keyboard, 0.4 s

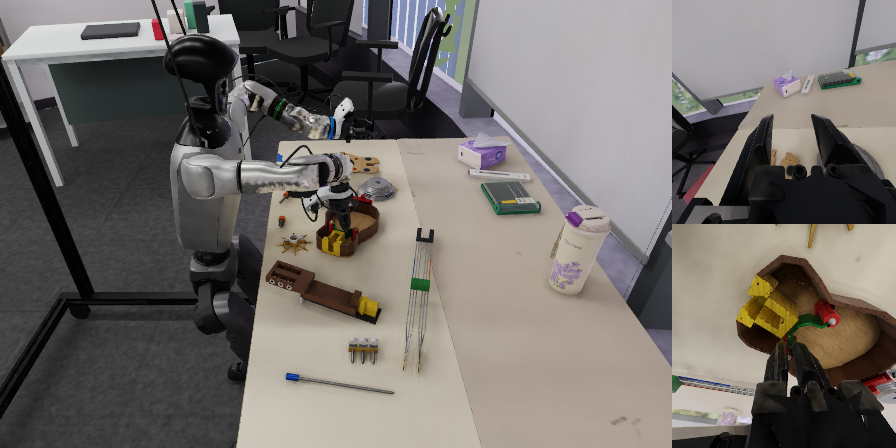R 23 718 971, 14 99 -8, -16 10 98, 8. L 98 604 1289, 96 16 24, 20 24 -95, 42. Camera 768, 0 59 81, 100 0 0

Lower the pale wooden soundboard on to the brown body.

R> a6 r17 w4 i4 e2 j3 x1 L> d8 f28 s36 k5 q6 j2 z2
